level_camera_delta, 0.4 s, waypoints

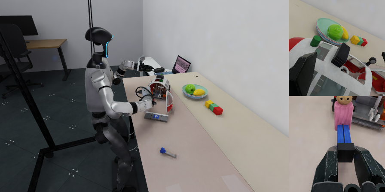R 29 527 793, 9 45 89, 99 -14 -3, 18. L 55 393 1002, 98 18 -7, 4 -52 -86, 81. Camera 587, 0 53 85, 100 0 0

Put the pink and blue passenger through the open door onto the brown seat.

R511500513516513508482 L499499500500500500501
